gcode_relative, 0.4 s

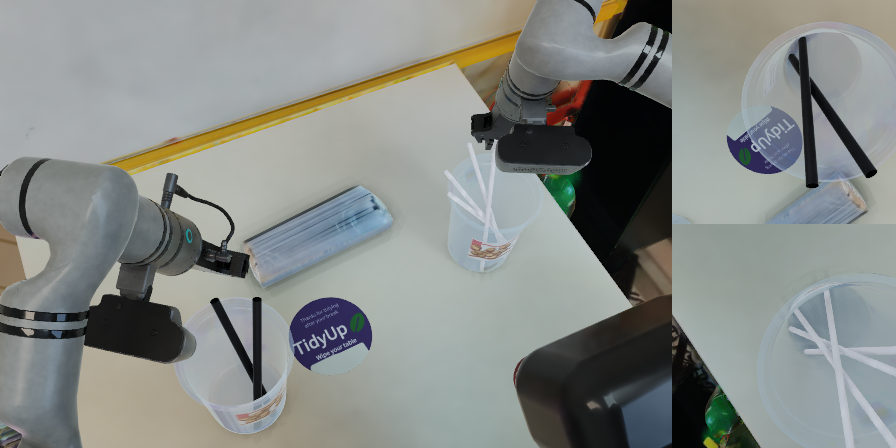R 479 -221 189, 27 -16 -95, 45 89 -2, 19. L 409 183 258, 22 -34 -92, 64 76 -13, 20. Camera 7 233 973, 48 -22 -85, -41 -91 0

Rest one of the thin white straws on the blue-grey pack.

T1 G91 G1 X2.5 Y-1.3 Z-9.2 A0.0 B0.0 C0.0 S18.3
T2 G91 G1 X0.0 Y0.0 Z0.0 A0.0 B0.0 C0.0 S19.9
